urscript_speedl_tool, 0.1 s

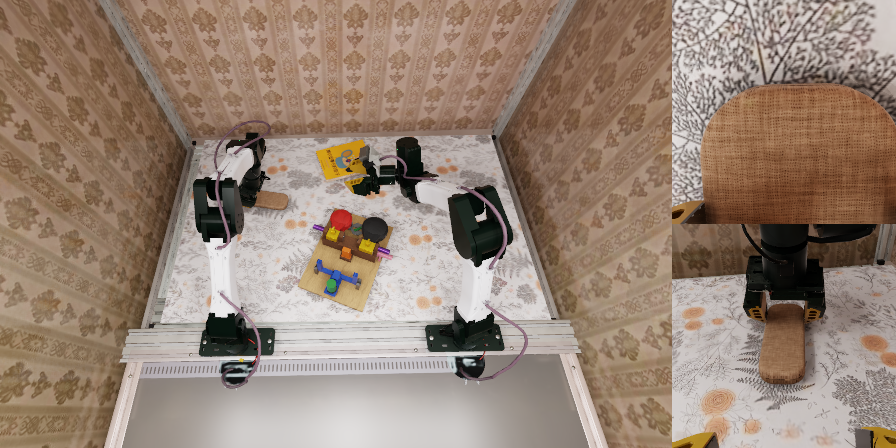R 19 778 596, -97 19 12, 12 -2 99, 47. L -314 933 640, -26 97 4, 18 1 98, 58. Camera 958, -2 87 49, 100 3 0

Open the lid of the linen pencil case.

speedl(in_tool([0.000, 0.000, 0.000, 0.00, 0.00, 0.00]), a=5) # right
rq_move(124) # right
speedl(in_tool([0.000, -0.005, 0.000, 0.00, 0.00, 0.00]), a=5) # left
rq_move(107) # left
